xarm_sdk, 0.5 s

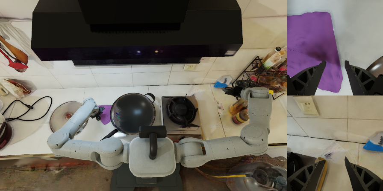R 462 -550 310, 64 30 -71, 26 -95 -17, 42. L 363 411 43, 13 6 -99, -53 85 -2, 41. Camera -131 46 1276, 48 -1 -87, -1 -100 1
right.set_servo_cartesian([461.6, -549.9, 309.8, -166.4, -43.5, 5.6])
right.set_gripper_position(431)
left.set_servo_cartesian([363.2, 410.5, 42.9, -179.1, 8.1, -148.1])
left.set_gripper_position(422)

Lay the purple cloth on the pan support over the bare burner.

right.set_servo_cartesian([461.6, -549.6, 309.9, -166.3, -43.5, 5.5])
right.set_gripper_position(432)
left.set_servo_cartesian([361.8, 407.6, 29.5, -180.1, 7.3, -147.7])
left.set_gripper_position(434)
